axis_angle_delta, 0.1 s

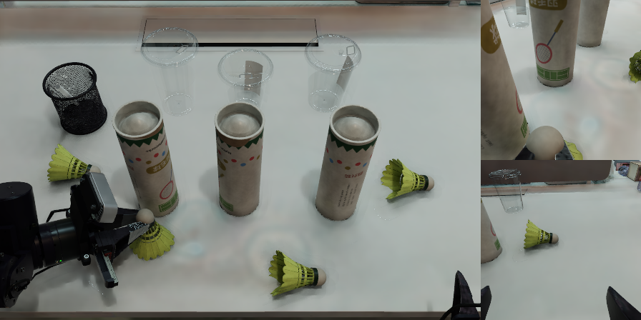R 241 -299 116, 98 1 -21, 1 -100 -5, 87. L 357 159 60, 45 -85 -29, -89 -47 -1, 17. Camera -4 9 702, 59 1 -81, 1 -100 -1

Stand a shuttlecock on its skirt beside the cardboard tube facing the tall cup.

left position: 0.0 0.0 0.0; rotation: -0.16 -0.88 -0.45 0.2; gripper: 4.1
